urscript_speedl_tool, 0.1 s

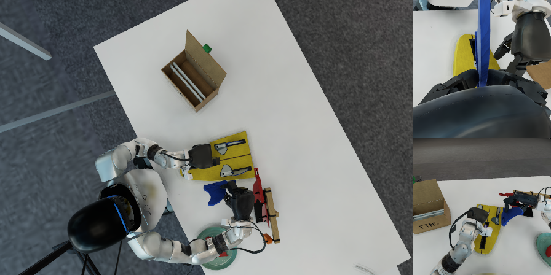R 59 894 -143, -68 60 41, 7 -51 86, 6, tips -21 74 119, -20 96 119, -53 48 55. L -3 971 -42, 11 98 -16, 98 -14 -13, 32, tips 25 60 122, 29 109 118, 58 47 55. Camera 1049, 0 100 4, 100 0 0

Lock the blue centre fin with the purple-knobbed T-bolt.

speedl(in_tool([-0.004, 0.001, -0.002, 0.00, 0.00, 0.00]), a=5) # right
rq_move(255) # right
set_thumb([0.000, 0.000, 0.000]) # right
set_index([0.000, 0.000, 0.000]) # right
set_middle([0.000, 0.000, 0.000]) # right
speedl(in_tool([-0.007, 0.005, 0.016, 0.14, 0.10, 0.00]), a=5) # left
rq_move(153) # left
set_thumb([0.000, 0.000, 0.000]) # left
set_index([0.000, 0.000, 0.000]) # left
set_middle([0.000, 0.000, 0.000]) # left
